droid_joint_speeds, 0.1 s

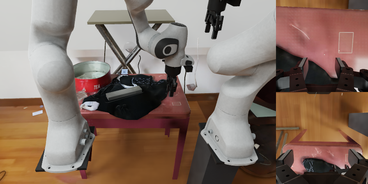R joints -1 -41 0 -153 0 114 45, 336 -314 309, 3 0 -100, -100 1 -3, 85. L joints -63 18 2 -135 1 153 -17, 254 -132 50, 1 1 -100, -100 -1 -1, 43. Camera -551 63 584, 83 -3 -55, -4 -100 0

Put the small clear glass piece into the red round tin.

[0.00, 0.00, 0.00, 0.00, 0.00, 0.00, 0.00, 0.00, -0.14, 0.11, -0.17, 0.04, 0.07, 0.09, -0.38, 0.49]
